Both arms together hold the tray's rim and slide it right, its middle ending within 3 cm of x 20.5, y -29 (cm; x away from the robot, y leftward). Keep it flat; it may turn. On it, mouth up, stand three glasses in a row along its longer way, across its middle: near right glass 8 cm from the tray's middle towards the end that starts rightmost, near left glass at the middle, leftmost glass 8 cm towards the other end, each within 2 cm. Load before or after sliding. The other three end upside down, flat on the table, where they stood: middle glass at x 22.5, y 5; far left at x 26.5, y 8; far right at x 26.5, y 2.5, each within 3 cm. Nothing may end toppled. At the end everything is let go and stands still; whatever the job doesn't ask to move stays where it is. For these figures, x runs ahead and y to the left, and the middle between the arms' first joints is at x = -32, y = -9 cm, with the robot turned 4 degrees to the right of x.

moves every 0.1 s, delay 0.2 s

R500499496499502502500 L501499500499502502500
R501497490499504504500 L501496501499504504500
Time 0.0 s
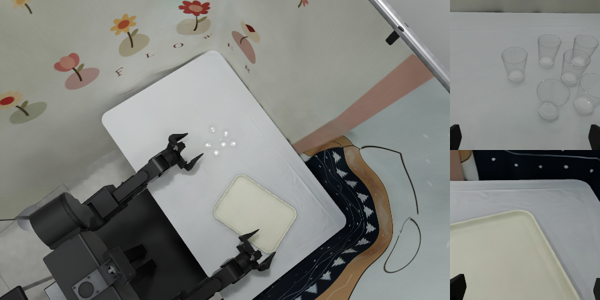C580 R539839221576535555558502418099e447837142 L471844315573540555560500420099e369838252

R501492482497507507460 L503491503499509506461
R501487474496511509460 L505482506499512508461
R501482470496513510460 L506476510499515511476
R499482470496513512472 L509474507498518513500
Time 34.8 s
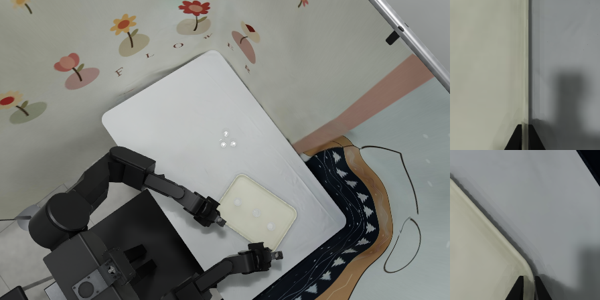C580 R545854209560579510517499402008e459838157 L495853240551579465443501418005e405818298

R502500500 L502500500
R505499500 L505500500
R510499501 L511500500
R515499501 L515500501
R520499501 L522500503
R523500501 L525500504
R516500501 L518500504
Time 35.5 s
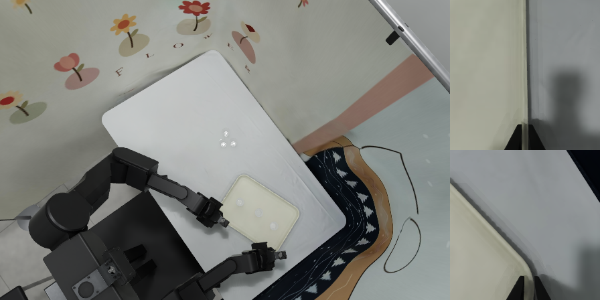C580 R550854209560579510517499402007e462837158 L500853239550579464443499418005e408817297

R513501501 L515500504
R512502501 L515500504
R515501501 L517500505
R511500500 L513500504
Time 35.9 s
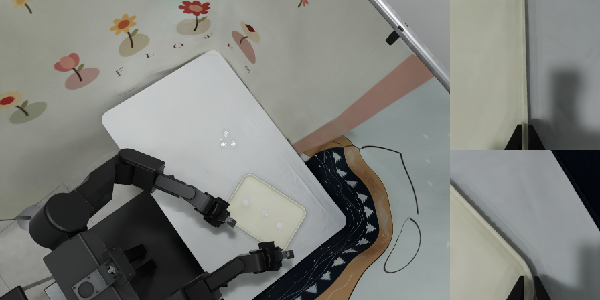C580 R556854210560579509517499402007e468836159 L506853239550579465443499418005e414816296

R508501500 L510500504
R507501500 L509500504
R508501500 L510500504
R508500501 L510500504
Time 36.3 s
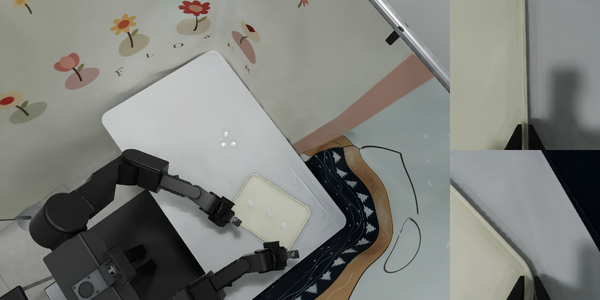C580 R560853210560579509517499402007e471835160 L510853240550579465443499418005e417815296

R508501500 L510500504
R507500500 L509500503
R504501500 L506500503
L503500503
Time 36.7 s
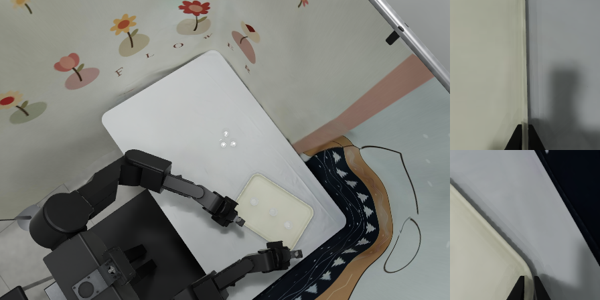C580 R562853210561579509517499402007e473835161 L512853240550579465443499418004e419815295

L502500503
L502500503
L502500503
L502500503
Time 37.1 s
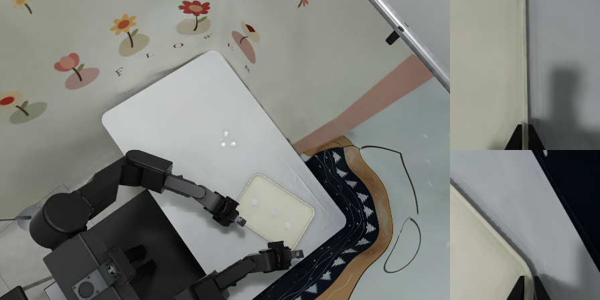C580 R563854210560579510517499402007e473834161 L513853240550579465443499418004e420814295

L502500503
L501500502
hold
hold
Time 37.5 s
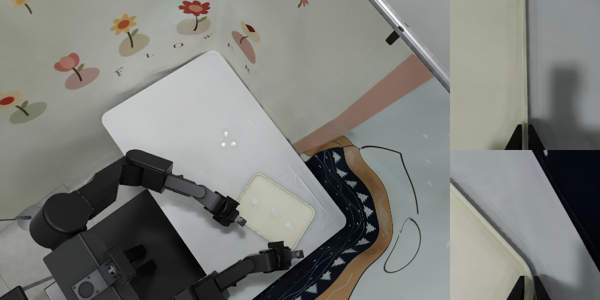C580 R563854210560579510517499402007e474834161 L513853240550579465443500418004e420814295

hold
R500499500
R499495500500500500529 L499496502500500499532
R498492500500500500529 L498493502500500499532
R496482499500500499519 L496482503500500499521
R494472498 L494472504
R493461500502500497500 L491460512500498498500
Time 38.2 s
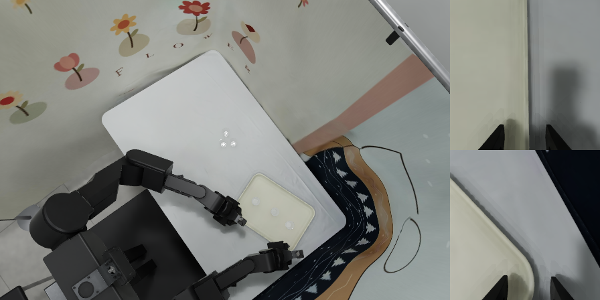C580 R562853210558581510518500402034e474834161 L513852240549580465443499418034e420814296

R491456503503500498500 L490454520500494498500
R488457511507498500515 L487457531500488497525
R486460521512496502515 L486462537500484498525
R481471531517495506508 L482474547500478499514
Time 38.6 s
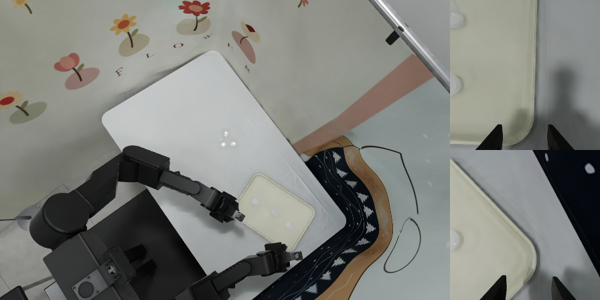C580 R558841210556582512519502402038e474834161 L510841246551581470450499413040e417812299

R477479538520494509500 L481483552500475499500
R475484540520493511500 L476496554499473501500
R476484538520493510500 L476501556499472502500
R478485537520494510500 L477501556499472502500
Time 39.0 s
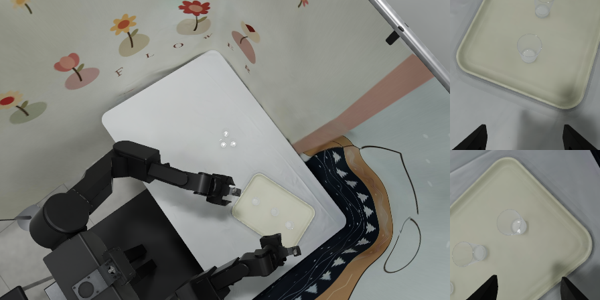C580 R549831226542582540526531409048e474834169 L505831271559581493488500401059e408812303

R478486536519495510500e501499507 L478501557500471502500
R482489529515496508500e506498498 L478503556500472502500
R488492518508495504500 L479506554500473502500
R493494510506498503500 L482513548500477503500e490495507
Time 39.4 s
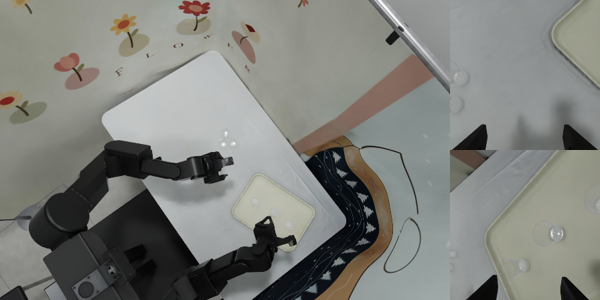C580 R540827241526573564528558423048e473834174 L499830294555582516530499405059e401813304

R497496505504500501500e509498490 L485519540499482503500e493495507
R497498504e512498484 L490520528500490504500
R499500497498499498500 L496518517500494502500
R500500496 L499514508500497501500
